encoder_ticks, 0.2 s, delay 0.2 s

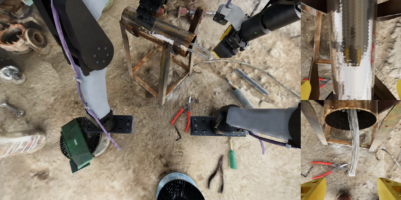R joints -11 77 64 -65 -28 -66, 268 -205 483, 27 42 -87, 85 -53 0, 55. L joints -35 120 125 -84 -15 -92, 381 18 523, 30 10 -95, 83 -53 21, 93. Camera -44 -6 851, 28 10 -95, 3 -100 -9
1919,2927,2778,1305,1731,1296,55,1655,3410,3474,1087,1876,998,93

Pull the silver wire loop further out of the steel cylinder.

1919,2927,2778,1305,1730,1295,55,1656,3417,3477,1086,1877,998,93
